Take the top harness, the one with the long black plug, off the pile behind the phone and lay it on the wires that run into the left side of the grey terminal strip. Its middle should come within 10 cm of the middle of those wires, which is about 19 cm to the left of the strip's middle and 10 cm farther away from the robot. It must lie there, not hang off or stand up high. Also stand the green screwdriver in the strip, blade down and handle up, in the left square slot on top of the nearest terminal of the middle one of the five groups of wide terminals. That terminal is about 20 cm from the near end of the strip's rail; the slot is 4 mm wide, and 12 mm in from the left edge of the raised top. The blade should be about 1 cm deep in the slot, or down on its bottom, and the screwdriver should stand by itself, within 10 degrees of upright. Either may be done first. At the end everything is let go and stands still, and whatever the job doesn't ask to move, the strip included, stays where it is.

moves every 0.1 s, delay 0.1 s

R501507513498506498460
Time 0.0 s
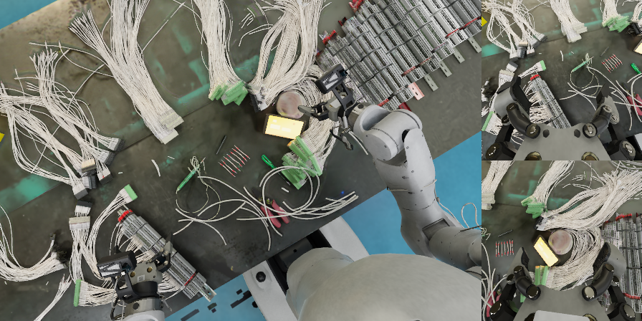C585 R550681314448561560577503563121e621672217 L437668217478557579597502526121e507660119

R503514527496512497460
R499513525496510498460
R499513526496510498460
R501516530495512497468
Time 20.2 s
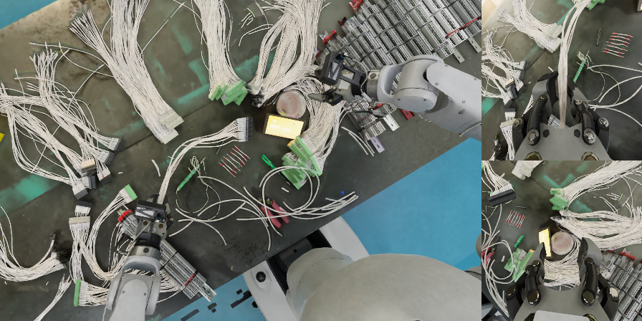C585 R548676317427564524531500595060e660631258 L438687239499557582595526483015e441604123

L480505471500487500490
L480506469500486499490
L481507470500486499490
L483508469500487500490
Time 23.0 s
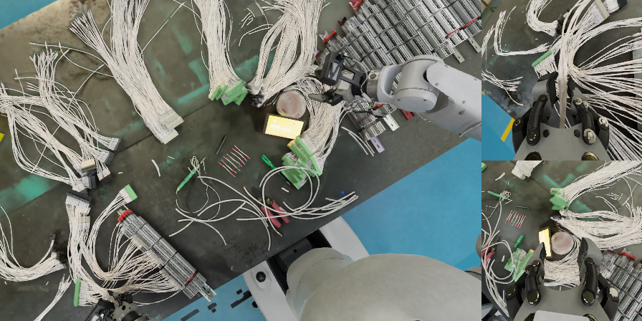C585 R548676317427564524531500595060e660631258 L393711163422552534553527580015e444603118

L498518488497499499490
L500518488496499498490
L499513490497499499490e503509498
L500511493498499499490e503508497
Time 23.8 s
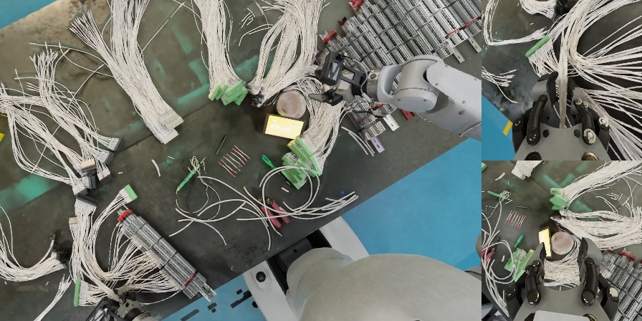C585 R548676317427564524531500595060e660631258 L392719161423556531553528580015e444608119

L500506494498499499490
L500507495
L500508495
L501506495
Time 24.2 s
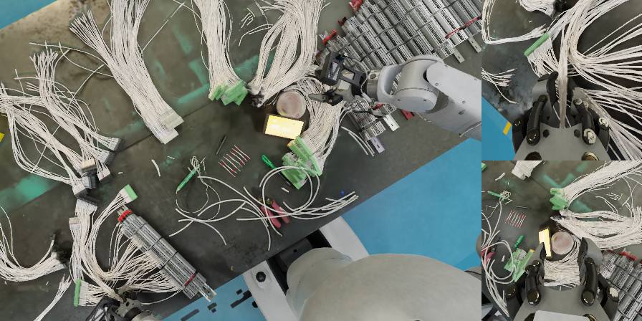C585 R548676317427564524531500595060e660631258 L392721161424557531553528580015e444609119

L501504494
L501503494
L501503494
L501503494
L501503494
L501503494
L501503494
L501503494
L501503494
L501503494
L501503494
L501503494
L501503494
L501503495498499499526
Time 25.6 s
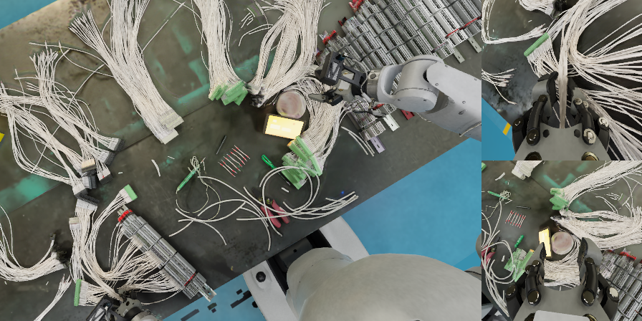C585 R548676317427564524531500595060e660631258 L392721161424557531553528580015e444609119

L501503494498499499526
L502503495498499499522
L506505500500499499508
L507506502
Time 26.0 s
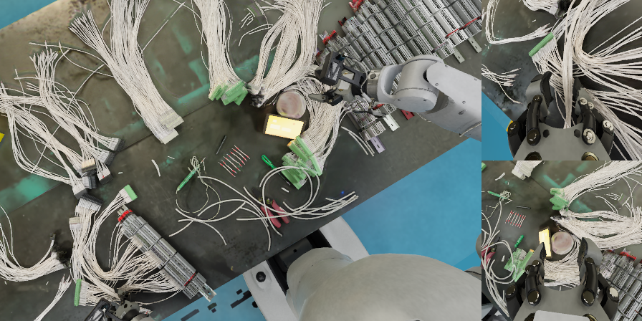C585 R548676317427564524531500595060e660631258 L390721159423556529552530580037e444609119

L507506502
L507506502
L507506502
L507506502
L507506502
L506486504505502501500
L505466506511503504500
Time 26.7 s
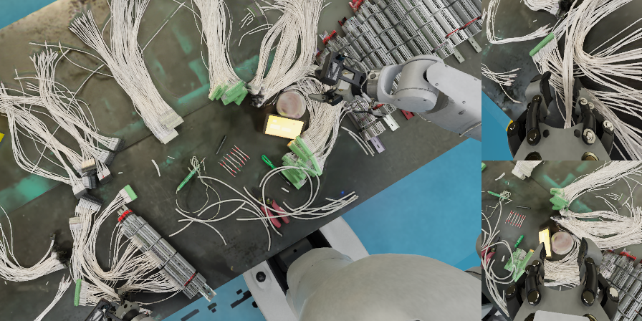C585 R548676317427564524531500595060e660631258 L390719160423556530552529580037e444608118

L505457507513503505500
L502457502511502506500
L511472512506502502500
L517486518502502498500
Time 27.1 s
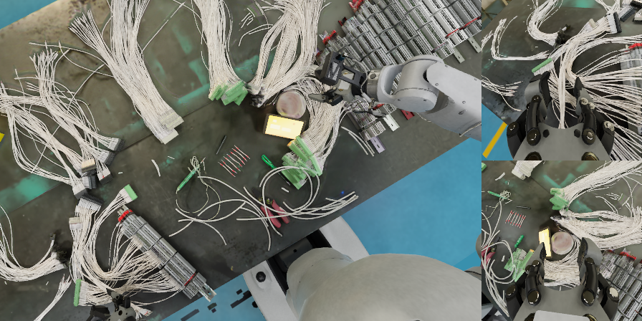C585 R548676317427564524531500595060e660631258 L393702166422544544555517582040e445600116

L520490526502502496500
L510494513
L512498514499501498500
L517500518498501496500
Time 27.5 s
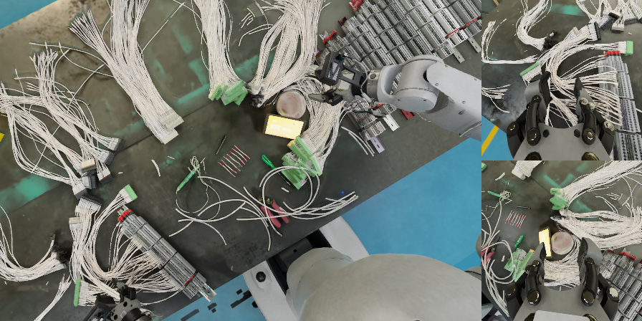C585 R548676317427564524531500595060e660631258 L399700175425546548559513580040e445597116

L521499527500501495500
L512499516499500497500
L514500517499501496500
L518501521499501496500
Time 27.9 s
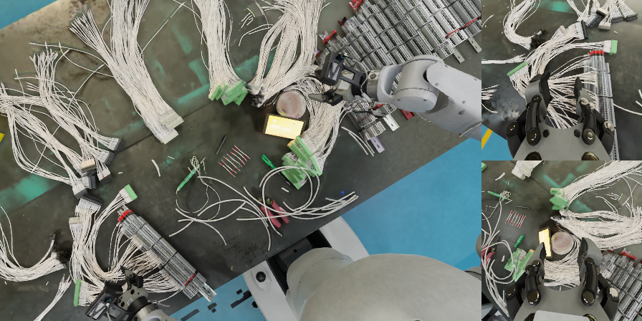C585 R548676317427564524531500595060e660631258 L405699184429550549561510579040e444598116

L521499527500502495500
L515501517499501496500
L513500516499501497500
L518502521499501496500
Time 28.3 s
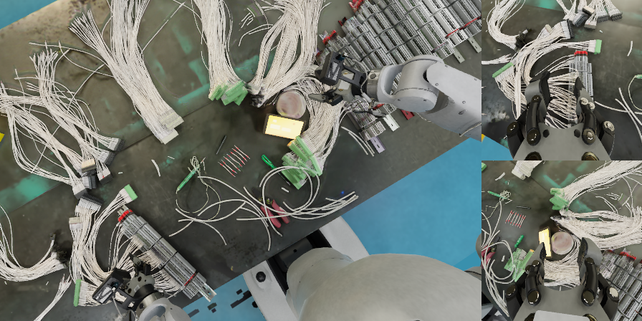C585 R548676317427564524531500595060e660631258 L412699194433555551564506577040e444600117

L522500528500501495500
L514500518499501496500
L514500518499501496500
L517501521499501496500
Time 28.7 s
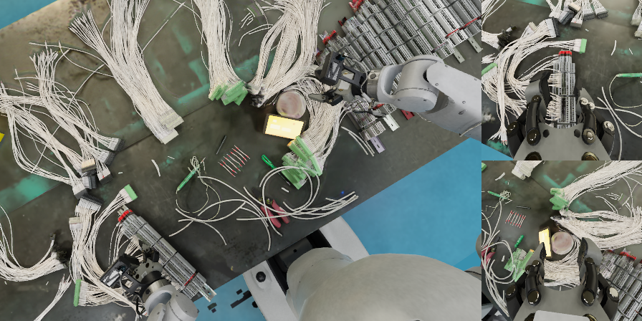C585 R548676317427564524531500595060e660631258 L418698203438559552566503575040e443603119

L523500529500502495500
L514501517499501497500
L514501518499501496500
L518502522498501495500
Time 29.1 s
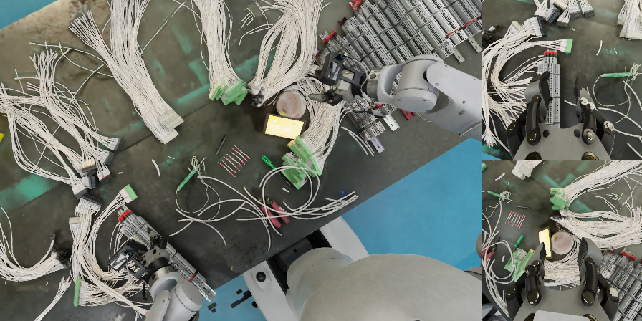C585 R548676317427564524531500595060e660631258 L425698213443562554568499573040e443608122

L522499530500502495500e501521509
L515500518500502497500e502516505
L515503515499501496500
L519504520498501495500
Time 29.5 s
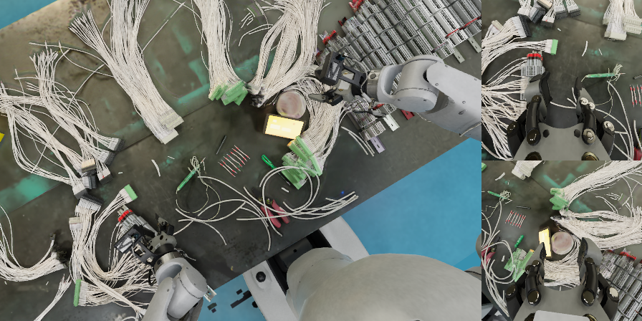C585 R548676317427564524531500595060e660631258 L432698223449566555570495571040e442615125

L522500529499502495500
L514501518499501497500
L517503515498501497500
L523507517496501496500
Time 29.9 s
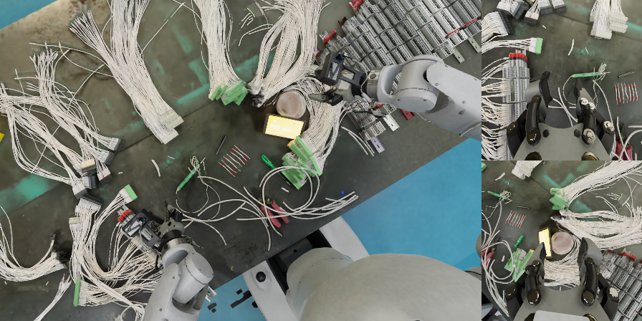C585 R548676317427564524531500595060e660631258 L438697232454568556571491570040e442619131

L529505523497502495500
L518504514497501498500
L518504511496501500500
L525507511494501499500
